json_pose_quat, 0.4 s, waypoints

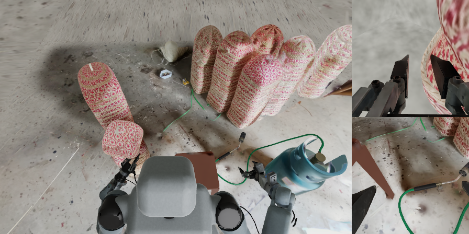R 295 -449 375, 75 31 -59, 37 -93 -2, 101. L 334 212 446, 69 -57 45, 65 76 -2, 27. Camera -94 -25 1537, 53 0 -85, 0 -100 0
{"right": {"position": [0.295, -0.449, 0.375], "rotation": [0.093, -0.876, -0.163, -0.445], "gripper": 0.101}, "left": {"position": [0.334, 0.212, 0.446], "rotation": [0.798, 0.172, 0.494, -0.300], "gripper": 0.027}}

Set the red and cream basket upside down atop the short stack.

{"left": {"position": [0.309, 0.221, 0.421], "rotation": [0.786, 0.161, 0.514, -0.304], "gripper": 0.028}}
